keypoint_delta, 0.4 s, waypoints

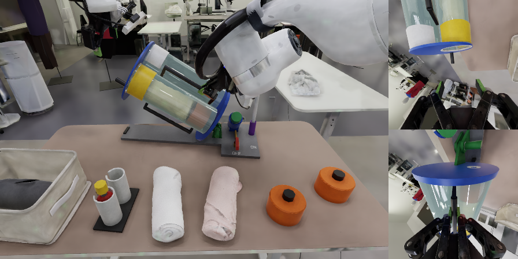R 26 319 711, -59 59 56, -36 43 -83, 15. L -276 164 704, -19 87 45, -34 37 -86, 86. Camera 568, -1 57 82, 100 2 0

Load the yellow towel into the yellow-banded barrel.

R499498499508489518493507483 L500500500499501495502499503
